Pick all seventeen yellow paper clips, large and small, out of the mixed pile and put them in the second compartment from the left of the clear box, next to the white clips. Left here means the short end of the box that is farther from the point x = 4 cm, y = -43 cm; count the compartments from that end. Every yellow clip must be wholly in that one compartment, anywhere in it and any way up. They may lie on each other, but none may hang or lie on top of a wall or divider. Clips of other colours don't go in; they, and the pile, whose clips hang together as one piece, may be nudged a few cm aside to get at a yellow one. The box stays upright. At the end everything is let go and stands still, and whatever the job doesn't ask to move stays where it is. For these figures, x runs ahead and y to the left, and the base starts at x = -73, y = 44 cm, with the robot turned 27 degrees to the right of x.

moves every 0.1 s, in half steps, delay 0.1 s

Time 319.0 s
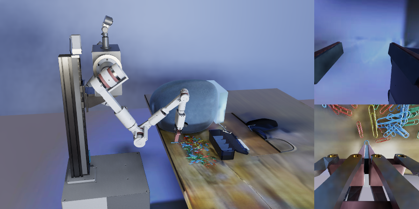C520 R531712678488599511515513402000e478691664 L460801852530595506519500402078e356687841 E500523

R495502495485498505508
R495500493485498505508
R497500495489500506500
R500496498
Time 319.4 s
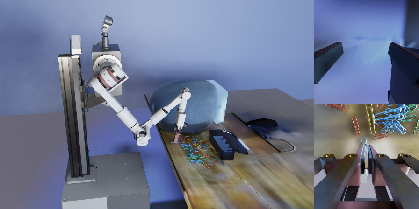C520 R530712677484599500516503401005e480690664 L460801852530595506519500402078e356687841 E500523

R500490500
R500492500
hold
hold
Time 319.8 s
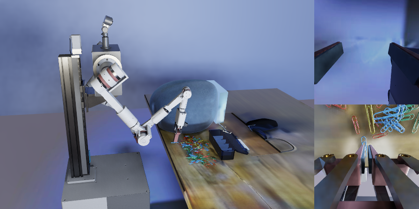C520 R530711677483598499515502401005e481689664 L460801852530595506519500402078e356687841 E500523

hold
R501504496490498498500
R501506492480496496500
R498508498486498497500
R497508504
R504502503
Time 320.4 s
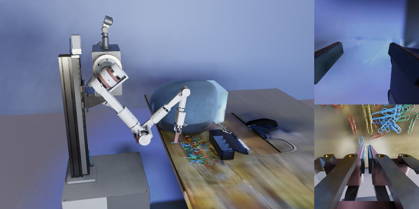C520 R530712676485598490517492402005e481689663 L460801852530595506519500402078e356687841 E500523

R510498502
R512498502
R512498502
R511498504
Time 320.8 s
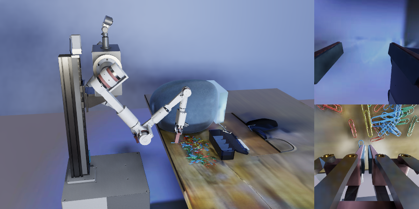C520 R531713676485598489517492402005e482689664 L460801852530595506519500402078e356687841 E500523

R511500504
R514492503506492489500
R518482501512484478500
R520488502512486480500
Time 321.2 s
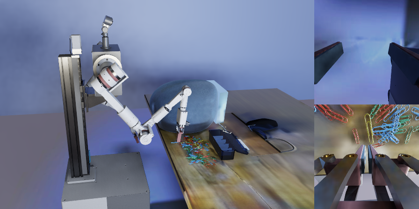C520 R535711677491599492521494402005e482689663 L460801852530595506519500402078e356687841 E500523

R520496500507490485500
R518498501506492487500
R512500500506494491500
R510500500504494491500
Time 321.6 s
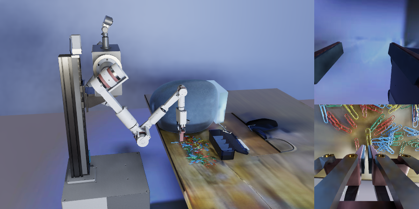C520 R539711678503600498528497404005e479691661 L460801852530595506519500402078e356687841 E500523

R512498502504494491500
R512498502505494493500
R512498500506494491500
R510500500503494492500
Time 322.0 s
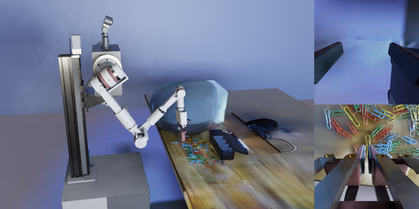C520 R542710678509600501532498405005e477692660 L460801852530595506519500402078e356687841 E500523

R506500499503496494500
R506498499
R506500501501498496500
R508500501
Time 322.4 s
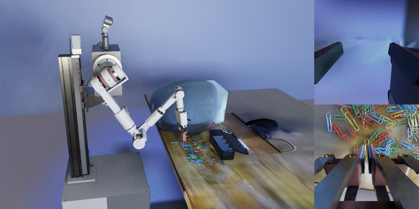C520 R544710678514599504535499406005e475693659 L460801852530595506519500402078e356687841 E500523

R508500501502498498500
R508500501503496496500
R508500499
R508500499503498496500
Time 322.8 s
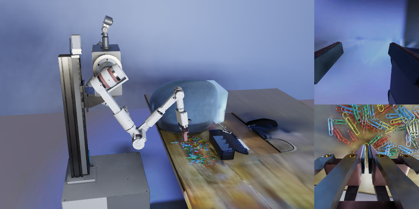C520 R545710678517598506537499407005e474693658 L460801852530595506519500402078e356687841 E500523

R508500501
R506502499500498498500
R508500499501498496500
R504500501
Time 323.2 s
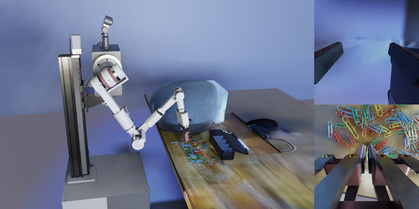C520 R547711678519598507538500408005e474693658 L460801852530595506519500402078e356687841 E500523

hold
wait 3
R500502502502498500500
R501506504
R502508502
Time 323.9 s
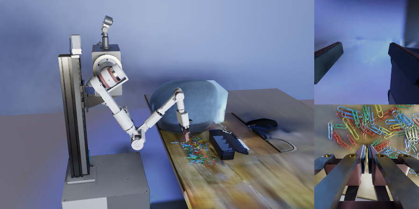C520 R548711679520598508539500408005e473694658 L460801852530595506519500402078e356687841 E500523

R499506504
R497504504
R497502504
R497502504502494500500
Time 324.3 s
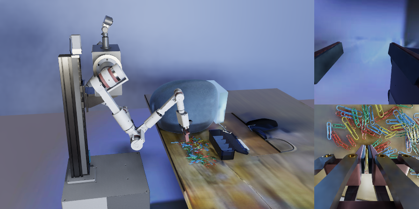C520 R548712679520598508539500408005e472694658 L460801852530595506519500402078e356687841 E500523

R497500506502490500500
R497500506500484500500
R499498508500480498500
R497500506500478500500
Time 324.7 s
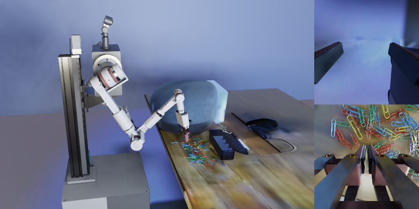C520 R547712680519598511547501412005e472694657 L460801852530595506519500402078e356687841 E500523

R495502505498478500500
R495500503498484500500
R492500501500490500500
R496500499
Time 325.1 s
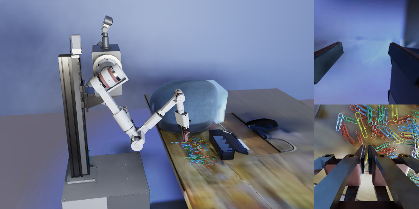C520 R546713681518598513559500419005e473694654 L460801852530595506519500402078e356687841 E500523

hold
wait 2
R503498505512500512500
R507496507524504525500
R507500505516504515500
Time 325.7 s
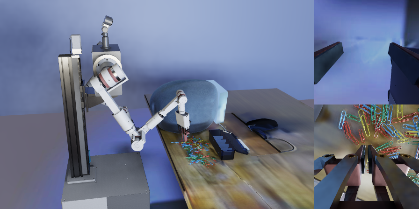C520 R546713682511598519559509420005e475694654 L460801852530595506519500402078e356687841 E500523

R504504503
R499502506
R499500506
R501498508
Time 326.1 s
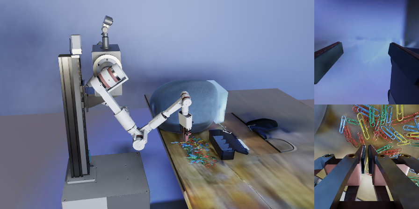C520 R546713682507597523558514420005e477692656 L460801852530595506519500402078e356687841 E500523

R502498511
R501498508
R499498506
R499500506
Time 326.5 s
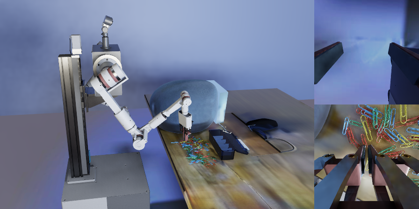C520 R546713684507597523558514420005e477692656 L460801852530595506519500402078e356687841 E500523

R499494504
R500488500
R501492496496502497500
R499498492493504495500
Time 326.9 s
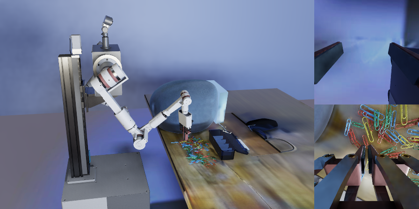C520 R546712685507597522558514420005e477692657 L460801852530595506519500402078e356687841 E500523

R499500492491506494500
R499500494493504495500
R499498496495502495500
R499498494493504495500
